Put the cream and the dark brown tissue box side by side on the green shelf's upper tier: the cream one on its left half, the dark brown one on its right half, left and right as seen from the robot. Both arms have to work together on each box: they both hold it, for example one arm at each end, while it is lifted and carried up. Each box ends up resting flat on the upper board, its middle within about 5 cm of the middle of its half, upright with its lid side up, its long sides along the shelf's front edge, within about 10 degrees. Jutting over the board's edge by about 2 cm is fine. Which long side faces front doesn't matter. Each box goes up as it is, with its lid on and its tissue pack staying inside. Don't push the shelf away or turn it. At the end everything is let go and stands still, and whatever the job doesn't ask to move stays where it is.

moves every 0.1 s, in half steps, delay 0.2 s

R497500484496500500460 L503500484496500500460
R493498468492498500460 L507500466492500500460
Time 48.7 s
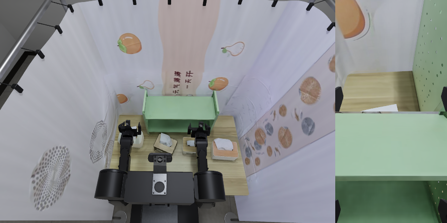C558 R550773394501535594600500499092e562786275 L437773396502536593600503496093e423786278

R487498427486496501460 L515498427486500499460
R483496397480494501460 L523500395478500499460
R477492377478494499460 L532494375476500497460
R477484375478492497468 L538488372478502497466
R474482373478492499487 L538484372478502497486
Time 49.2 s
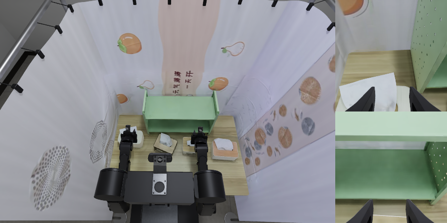C558 R548776376498552586600500502013e562784265 L440776378502552585600503496015e424784267

R475484375478492499500 L536488371476502497500
R475486385480492499500 L533486385480500497500
R478486399482492497500 L529488395482500497500
R485486429488494497500 L523488427488500497500
R490486454494496498500 L516490453492500498500e499484468
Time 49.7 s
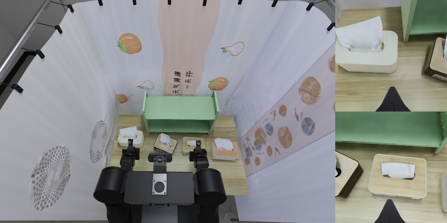C558 R542777347494571570600501508000e562779246 L446776348503569572600501495000e429780248

R495488480 L511490480e492494492
R498492492 L506492492
R500492498 L500496496
R500494498 L500498496
R500492498 L500498496
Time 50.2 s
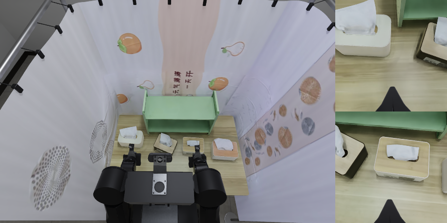C558 R541776341493573568600501509000e562776240 L448775343504572569600499495000e430778242

R500494498 L500498496
R500494498
hold
hold
hold
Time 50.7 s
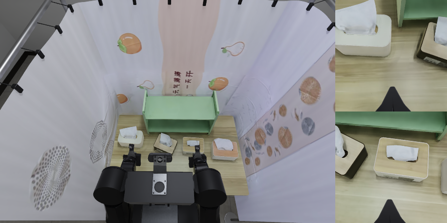C558 R541775341493573568600500509000e563776240 L448775342503572570600500495000e430778242

hold
R488500505500492502500 L489510520498496502500
R475500511500484504500 L478518539496492502500
R453500522500472506500 L461532578494488502500
R440498535502466506500 L445542602492482500500
R422498549500456510500 L437554619488480499500
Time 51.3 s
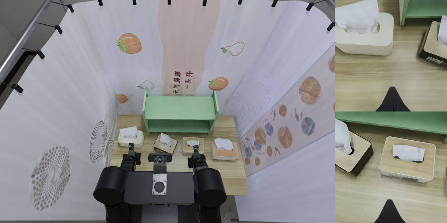C558 R536775341485573567598502520000e565777245 L446777347501574567600500499000e429780249

R408506552496450510500 L437562621484480499500
R397506564496448506500 L435562623484480499500
R385508565494446508500e517520663 L439560615484480497500
R377506571492448508500e508508677 L445558604484482495500
R379510569492448504500 L450556598484484495500
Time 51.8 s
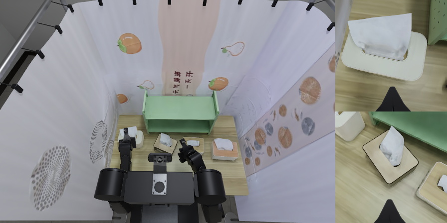C558 R511773351451571550579511561000e570782271 L431788374490580559599501515000e427786276

R371512570490448504500 L454550590486486495500
R367516570488450503500e468470677 L458548586486486495500
R365520574488452503500e466452679 L462548584484486493500
R379534577490452496500 L464550589484488493500
R399560570486464495500 L466548589484490493500
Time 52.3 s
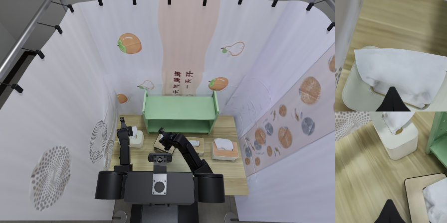C558 R479774364431571517541518590000e566779309 L422800394486587548597501526000e426784297

R407572560486472497500e445450604 L470550581482490493500
R450568540488484497500e475462567 L483540557486492493500
R488558536494496492500 L492530536488496493500
R497526522 L495518516494498494500
R497510512 L496508510
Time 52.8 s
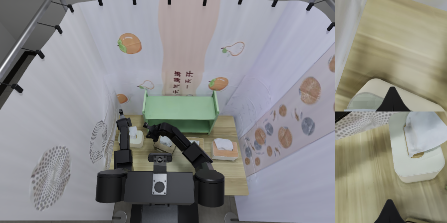C558 R462787375430571497520523595000e559770332 L417808410486591538595502531000e425780314

R497498512 L496498510
R498498510 L498496510
R497498512 L498496510
R498498510 L500496508
R498496510 L500498506
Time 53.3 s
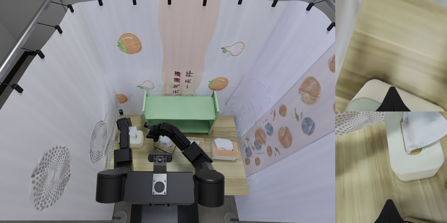C558 R462789375431572497520524595000e558769333 L417810410487592537595500532000e425779315

R496494508
R496496504
R496498500
hold
hold
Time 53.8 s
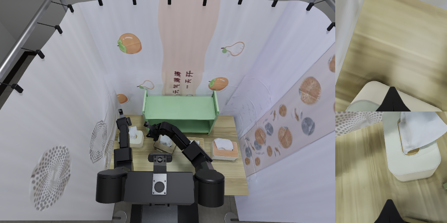C558 R462789376431572497521524595000e558769333 L416809411488592537595500532000e425779316

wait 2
R500502502 L500512500496500500500
R500504502 L500524500490500498500
R500508504 L500544500486500495500
R498510504 L498556500484500495500
R498512504 L495552486484500497500
R498510502 L493542474488500497500
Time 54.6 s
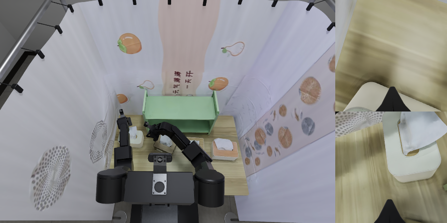C558 R462790377430572497521524595000e558769333 L417816412490595531595499532000e424778317

R500506502 L490522464
R500504502 L486518449
R500504502 L485516431
R500504502 L483510427
R500504502 L486514419496498502500
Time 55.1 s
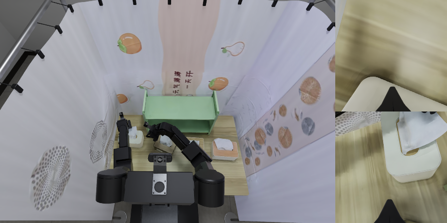C558 R462791377430572497521524595000e557769334 L416820405492596527595499532000e424780314

R498506502 L488516413494498500500
R498506502 L492518410
R498506502 L490518405
R500506502 L494520404
R500506502 L496520404
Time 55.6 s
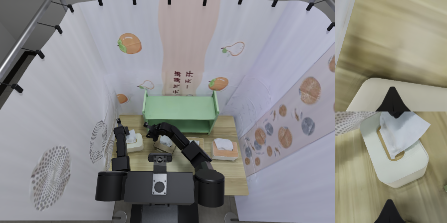C558 R461792377430572497521524595000e557769334 L413819389492596528595499532000e422784297

R500506502 L506518404
R500508502 L514516405
R498506502 L520514417
R500506500 L527514429e507502432
R498504500 L511512466496502498500e493498472
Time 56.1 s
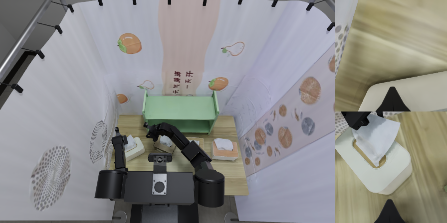C558 R461794378431572497521524595000e557769334 L413819374490596527595500532000e422785285

R500506502 L494508502498504500500
R498510502 L483484517504502504500
R498514502 L481458523510502506500
R498512502 L491434516520502507500
R500510502 L496420508526502507500
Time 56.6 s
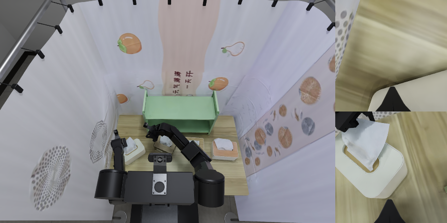C558 R460795378430572497521524595000e556769334 L411819372490595528594500533000e421785279

R496518504 L503428478534504507500
R492526506 L504444446538506506500
R492534506 L508466410540506504500e503480348
R492536506 L508468404548506502500
R496536506 L513482396548510498500
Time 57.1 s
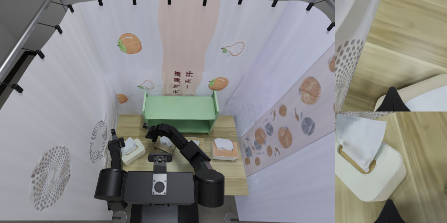C558 R459800379430571498520523595000e555769334 L411803369488581558596494529000e420782265

R496534506 L511496390544510494500
R498534506 L508528402534508492500
R498536508 L506550418528506491500
R500528504 L502564450512502493500
R502518504 L497566468496500496500
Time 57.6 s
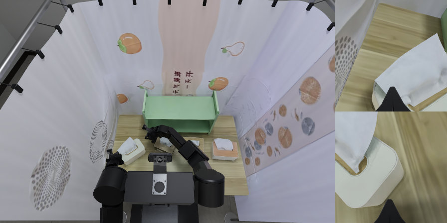C558 R457807380430571498521523595000e553768335 L414801350498546589597480512000e421771233

R502508502 L501538484
L504518490
L506506492
L506504492
L506506492
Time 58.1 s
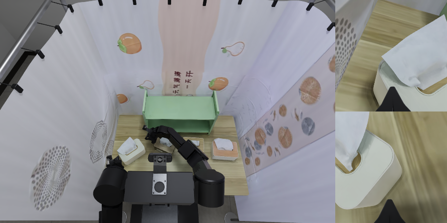C558 R457810380431572497521524595000e552768336 L413809347499547588597478513000e421769229

L506504494
L506504494
L504504494
L504504494
L504502494
L504502496
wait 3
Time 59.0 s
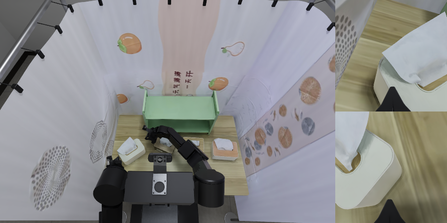C558 R457810380431572497521524595000e551768336 L413809346499548588597478513000e421768229

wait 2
R490502492 L490502496
R479504485500502500500 L478504491500502500500
R475534481 L480536493
R481564477 L478568499
R493590472492500498500 L490578504494498502500
R497590472490502496500 L501562516
R484552465492500498500 L515522529502502498500
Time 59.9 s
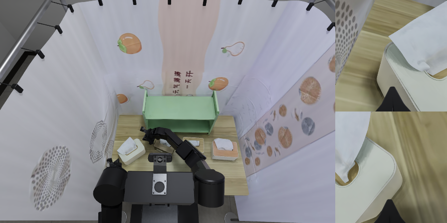C558 R452817380429571500521521596000e548768336 L412819344499549587597479513000e420768229

R470516459494498502500 L521502529502504498500
R458488452496494508500 L531484529508506496500
R450476448496490510500 L539474534510506494500
R454476452498490510500e488504495 L535476532508506494500
R456476454497492512500e490504496 L533474531508506494500
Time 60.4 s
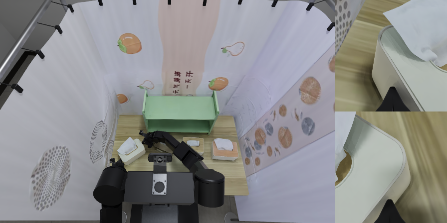C558 R450823377431573498522523595000e545769335 L414822346500549587597478512000e420770232

R454466454499488512500 L533464533510508494500
R448454456499488514500 L532454537512508497500
R450422458499488514500 L530424535514508497500
R450394460499490516500 L529394533514506497500
R448382464503490520500 L527380533518506497500
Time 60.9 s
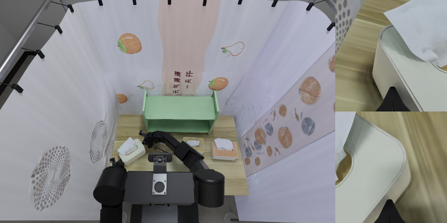C558 R451821376434575497522524594000e546769336 L415822346501552586597479512000e421770232

R450394464503490520500 L526386535520506497500
R454426460501490518500 L531418533516508495500
R454448460501490516500 L531440531516508495500
R454462460499490514500e488502497 L531452529516508497500
R454462460499490516500 L531454529516508497500
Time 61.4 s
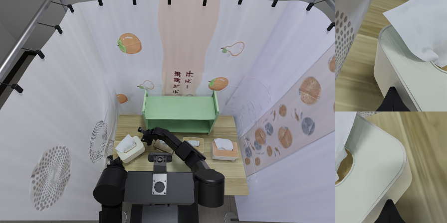C558 R450809376432573498522523595000e548769336 L414810346500551586597479512000e421769229

R456464458499488514500 L533456529514508497500
R456466458499490514500 L533456529514508497500
R456466458499490514500 L533456529514508497500
R456464458499488514500 L533456529514508497500
R470450457499492512500 L541436534514512497500
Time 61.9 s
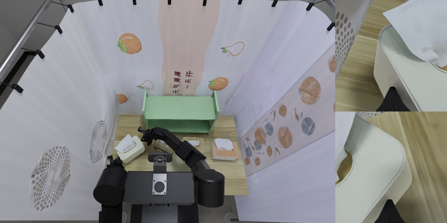C558 R450808377431573498522523595000e549769335 L414809346500550586597479512000e421768229

R484434457499498512500 L550416536514514497500
R502416456501502516500 L560396541516518497500
R516412455499506516500 L570392543516520495500
R534408457501510516500 L582388548516524495500
R542400460501512516500 L584380552518524497500
R552400462501512514500 L592376558520524497500
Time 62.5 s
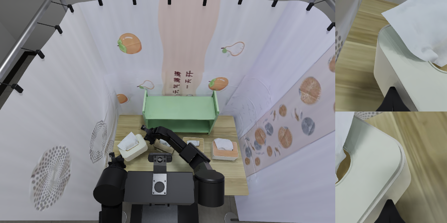C558 R460797376433574505533523592000e557770331 L422799348508553584597478505000e421770231

R554402466503510514500 L594380558520524499500
R558410466503510514500 L598386556518524499500
R560416467503512512500 L602392555516524495500
R563420469503512512500 L606396553518524495500
R565422471503510512500e567484475 L608400551518522495500
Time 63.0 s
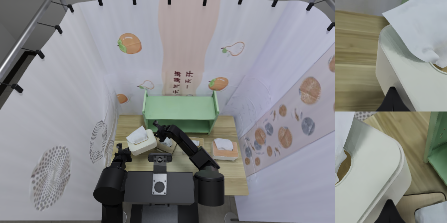C558 R481781377435574518549523584000e572771323 L438783357520553582597478491000e422776242

R567426473504510510500e573474481 L614402549514522493500
R569426475506508506500 L616404549514524493500
R563416481508508508500 L612400549516524493500
R559416483508508508500 L610404545514522495500
R559418483506508508500e570450493 L610406543512520495500
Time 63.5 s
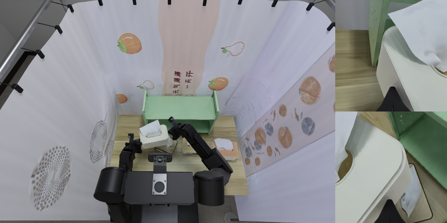C558 R504768378438573529563524574000e589765318 L458769367530553579595478478000e430784263

R559420487506506508500e578436497 L612404541512520493500e538510630
R558416493510502500500 L612402541512520493500e530500637
R548414496508502504500 L604408541510520498500
R535420516508500506500e545438516 L594418558508516496500
R532426537510500504500e545426528 L593426572508516494500e528470643
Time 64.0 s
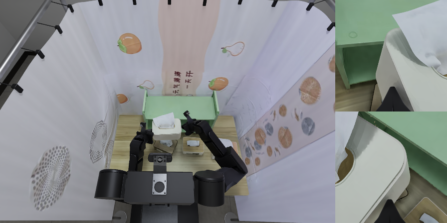C558 R524754380442573536572525565000e604752317 L477752376537551578593479470000e438786290

R517448561506496500500 L582448590506516498500e494462642
R495474574502494504500 L566466599506516504500
R472494585498490506500 L547486604502512502500
R460498590498490508500e465472575 L539492606500510500500e474452597
R448498594500488508500e458468580 L533492610502508500500e466448597
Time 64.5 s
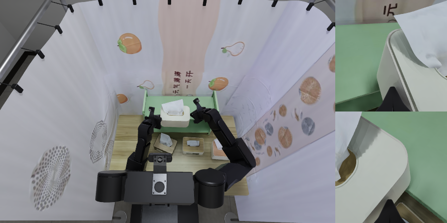C558 R535743400445572542576521562000e608740325 L489743398542548577591477465000e441780317

R446500590500486504500 L537490608506510504500
R446502594500490508500 L542494602502510500500
R440502593502488508500 L544494598500512500500
R435502565502488508500 L541490574502510498500e497454562
R434504539502488506500 L540490550504510498500e494462546
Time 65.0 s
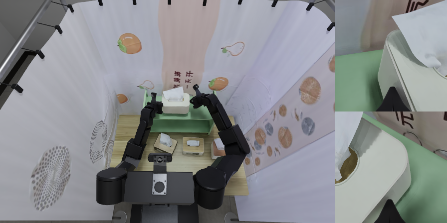C558 R536745426444572542575522562000e601733339 L489746425542549577591478465000e436771333

R434516505502484506500 L541502516506512502500
R438524493502486506500 L544510500504512498500
R439522483502486506500 L544508490504512496500
R435528479500486504500 L543514486500510498500
R451524480498490504500 L527508489500508500500e492496504
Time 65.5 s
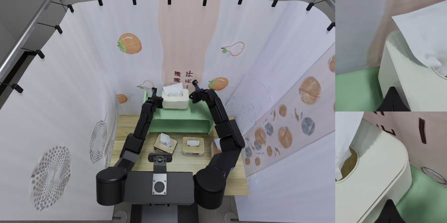C558 R536749434444571542575522562000e596732345 L489751433541548578591478465000e433767338

R465510484498492504500 L514496497502506500500e486490509
R483504487498496502500 L496500500500502502500
R504506492498500502500 L478504505500498502500
R502504492 L478478491504498500500
R502504492 L481454475506498498500
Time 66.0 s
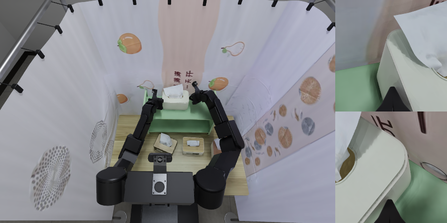C558 R536753433445573541576523561000e596733344 L489753432542548577591478465000e432768337

R500504492 L490442466514500495500
R500504492 L492450466516500493500
R500504492 L487478479508498496500
R498506492 L486490493
R498508492 L486490503
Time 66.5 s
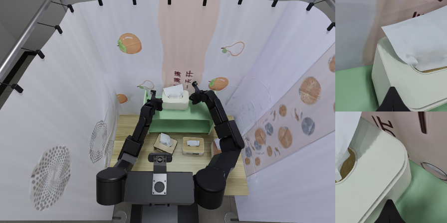C558 R536753433445572541576523561000e596733344 L489745425543542580590477463000e431769335

R500506494 L486490503
L486490503
L486490503
L488492503
L492494504
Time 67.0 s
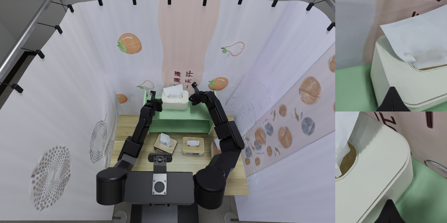C558 R535754432444572540575524561000e596733344 L488745425543542580590477463000e431770335

L496494502
L496496502
L498496502
hold
hold
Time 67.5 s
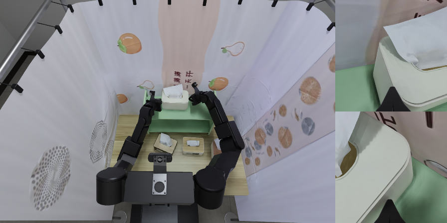C558 R535754432444572540575524561000e596733344 L487745425542542580590477464000e430770334

hold
R500498506500502500500 L499492484508500496500
R498498508500506500500 L499484466514500493500
R492498510 L499488436516502491500
R482496505 L502498418517502489500
R452496504 L500498416514500491500
R420496502 L504496420512502493500
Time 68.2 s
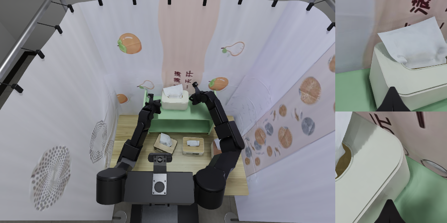C558 R536754433445572542577525558000e595734344 L487740417544528585589476461000e429774328

R392494499504494502500 L507494434510502494500
R384494495504492500500 L507502442506502496500
R402496494502492498500 L510506456
R420494494502494498500 L509508466502502500500
R434494499 L509508472502502500500
